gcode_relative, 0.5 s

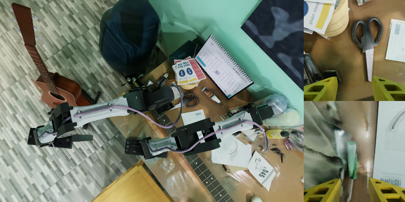R 145 -616 45, -10 -12 -99, -87 50 2, 32. L 227 -307 111, 27 -51 -81, -85 -52 4, 40. Camera 53 -250 1044, 17 2 -99, 10 -99 0

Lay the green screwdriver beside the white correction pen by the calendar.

T1 G91 G1 X-0.9 Y-1.7 Z-13.9 A0.0 B0.0 C0.0 S32.2
T2 G91 G1 X8.6 Y48.5 Z34.9 A-0.6 B-1.5 C0.9 S40.3
